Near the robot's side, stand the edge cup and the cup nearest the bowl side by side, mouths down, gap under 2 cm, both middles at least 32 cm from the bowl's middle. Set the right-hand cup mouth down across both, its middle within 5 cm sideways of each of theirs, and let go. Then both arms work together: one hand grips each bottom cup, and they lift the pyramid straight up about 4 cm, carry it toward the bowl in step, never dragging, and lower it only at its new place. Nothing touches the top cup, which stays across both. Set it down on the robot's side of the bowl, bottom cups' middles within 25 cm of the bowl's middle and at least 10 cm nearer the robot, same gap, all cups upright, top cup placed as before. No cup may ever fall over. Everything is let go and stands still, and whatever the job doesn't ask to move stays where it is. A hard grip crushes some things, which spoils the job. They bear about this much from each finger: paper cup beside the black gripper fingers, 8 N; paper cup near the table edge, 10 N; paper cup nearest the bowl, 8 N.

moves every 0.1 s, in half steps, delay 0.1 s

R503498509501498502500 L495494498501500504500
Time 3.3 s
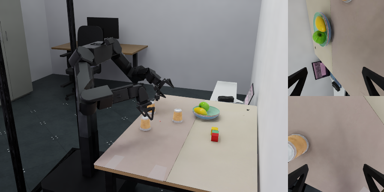C518 R500665635529595490535480409099e421617597 L541662740576559472444581520099e479645824

R511496517 L490486497502500506500
R520494542499494503500 L481474488504500511500
R529490568498488505500e575476517 L469466479504502518500
R530488553498490501500e565460510 L485464476498504507500
R524484542495486504500 L472476476502502512500
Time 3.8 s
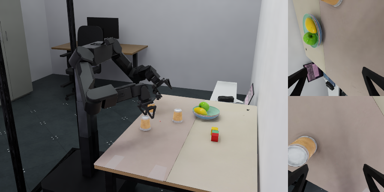C518 R502665644526596491541480411099e428616599 L535661738566571475433571524099e482644821

R517494553496486512500 L449490478510500526500
R514502561497478516500e568468524 L445488461506504528500
R512500549499474513500e562452518 L441496462508504529500e591396503
R500498511490476514500 L444504474514504527500e604358511
R493508509492478520500 L453502500521506522500
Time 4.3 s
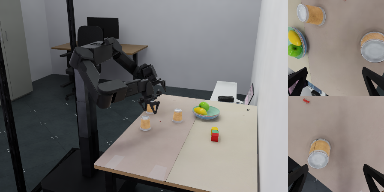C518 R503664656516598492559484421099e441609603 L521661729543588479416547526099e493637815

R496508508496488512500e529462509 L470502500511504513500
R502504512497486510495e534450511 L472508493510506516500e531456485
R498498505492478514495 L468516493510502526500e533456479
R502502506495486508500 L490506495509502512500
R500506511497488510500e531464514 L497512497507500514494
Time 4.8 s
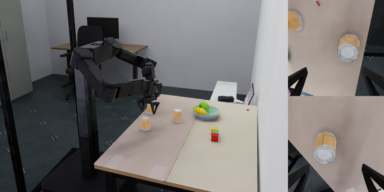C518 R499667659503599490575491434094e448600605 L512662728523596487409526533099e506618813

R496504508496486512500e534452517 L485520495508500521494e521470482
R505498502492484507500 L488520492507500519500e526462478
R507500506497492503500 L503504497507502506500
R501504504498496505500e525464516 L501506497505500507500
R500502506498492507500e529452521 L492510495504502511500e517470483
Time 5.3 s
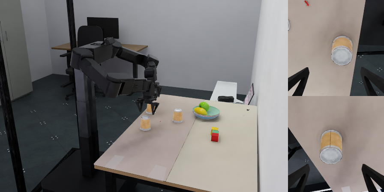C518 R496669662495599490582498443094e453594608 L508666728508599491406510533093e510612810

R508496499493490505500 L493510492504502511500e522460479
R508498504497492503500 L501506497507500508500
R501504504498494505500e525464523 L499508496505500509500
R501502504498494505500e529452526 L494510496503502508500e515472482
R513492495493496498500 L499504496e512470487
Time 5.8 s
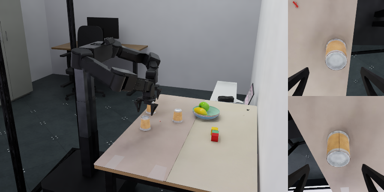C518 R495670663490599487587502450094e457588611 L506669726498600494406500534093e513608807

R512494498 L507498502
R508500497 L502498499
R508498497
R508498497
R508498497
R506498498
R506498498
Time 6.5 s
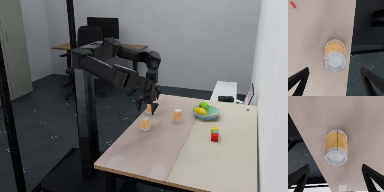C518 R496669662491599485587501451094e459585613 L506669727498600495406500535093e514605806

R504498500
hold
hold
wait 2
R498518501500500500495 L500520504
R496538501500500500495 L501540508
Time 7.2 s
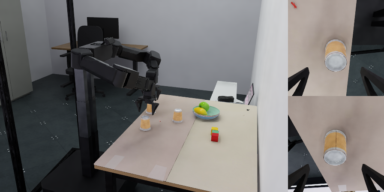C518 R497669663492599486587500450092e460585614 L506669726499600494406501535093e514605806

R494534500e514504514 L500536511e504492494
R487540500e513508512 L496538512503498503494e507490491
R490534495 L502532510504500500494
R498528494 L509526501
R494530496 L503528501
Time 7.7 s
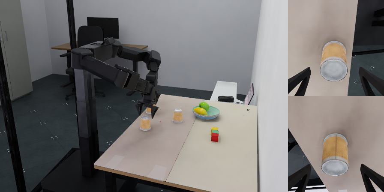C518 R497675662492599486587500450089e462585615 L506676727498600495406500535087e515605804

R489528500 L501520502
R488524502500498504495 L498522505e505494492
R492522501501498502495 L498524505e507492489
R492526501 L502520506
R487528499 L510512498
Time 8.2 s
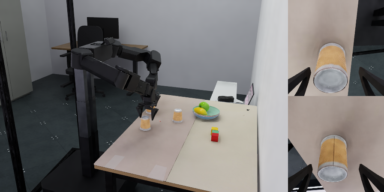C518 R497679662493599486587499450084e462587616 L505681727497600495407499535087e515605802

R489524498 L506512500
R489520500 L503512503
R492516501 L501510502
R490514502 L501508502
R490514502 L501506502
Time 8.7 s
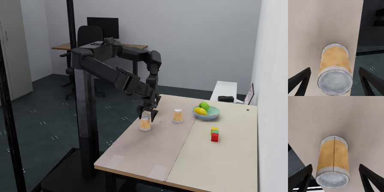C518 R496681661492599486587499450084e462589616 L506682727498600495406500535087e516605802

R490512502 L501506504
R491512503 L501506504
R492510503 L501504502
R496504501 L501504502
L499504503
L499504503
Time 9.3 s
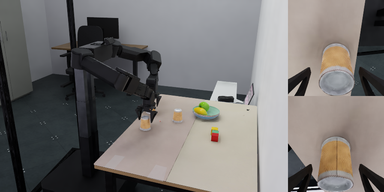C518 R495682661491599486587500450084e462590616 L507682727498600495406500535087e516605802

hold
hold
hold
R500500500500500500470 L500500500500498500467
R500500500500500500470 L500500500500498500467
R500500500500500500483 L498500501500500500482
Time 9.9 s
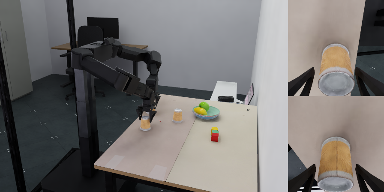C518 R495682661491599486587500450064e462590616 L506682727498600495406500535064e516605802

hold
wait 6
R502494499 L501492497
R504486499 L502486495
R516470492 L506470483500494500500
R528458483 L508456469500492500500
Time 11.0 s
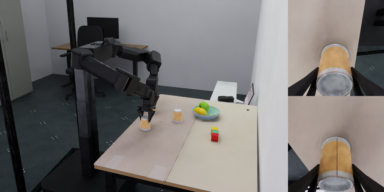C518 R494682661490598485588502452056e462589616 L506682728497600497405498531056e516605800

R549452461 L514452439495490498500
R563456445500504496500 L517456419495486498500e523474436
R550470452499506496500 L513472436497490499500e521472441
R533478445498508494500 L525484440499488496500
R518482440 L525496440500480500500
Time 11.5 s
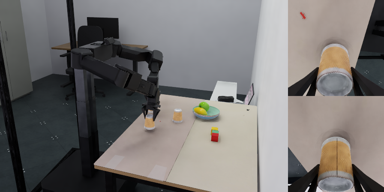C518 R502677654490598485588502453056e462585615 L508675715498600495402499522056e519602791

R518482423499504496500 L525496423499478498500
R519482442499504496500 L513492442497488499500e511482443
R506484440 L514492446498488501500e509476443
R490488433499500496500e459498464 L529492445503482497500
R484488410497502497500e447498455 L530490421499478498500
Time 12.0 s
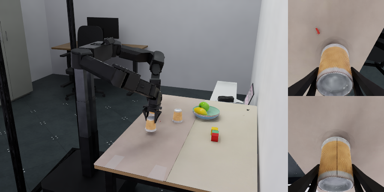C518 R503676643490599486589502455056e458583611 L512676702499600495400499506056e521601779

R491488441501506497500 L512490440498490501500
R488496449501502497500 L519492446500488500500e501484444
R484496444 L525494440500480500500e499482434
R477494421500502500500 L535490421500478494500
R487492436 L514488439499488498500
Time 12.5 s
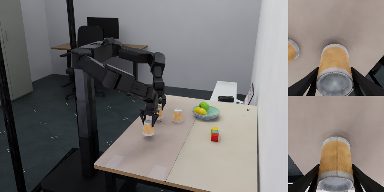C518 R499675628491599486591502458056e449583605 L517676688499600496400499490056e521600764

R493492452e470504481 L516490445498486501500
R492492454499498498500e470504481 L526490437498480501500
R489494447 L529492423499476498500e484486421
R488496455 L510492441498486501500e488480438
R495496481e486498492 L510490475e495492476
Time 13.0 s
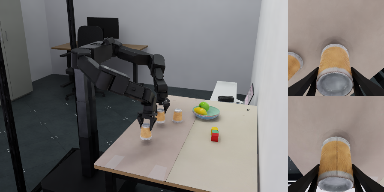C518 R496675617491598485591502458056e443583601 L519675673499600495403498476056e518601750

R500496496e494500496 L515490499e500508506
Re495500498 L516494503e500518513
Re495498498 L508498504e499524515
R499496492 L515506482501490502500
R499496492e492498496 L518502479499490498500e492520484
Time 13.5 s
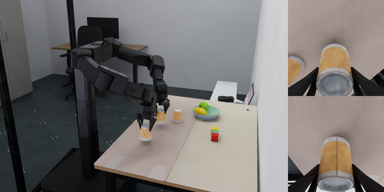C518 R495675616491598485591502458056e442583600 L521674670501600495403499475056e517602747

R499496492e492498496 L506498483e492524490
R500498494e495498498 L483496483e492530496
R498498490 L489502466499496503500
R498498490e492498496 L491498463e486520473
R498498490e492498496 L490494472e489524481
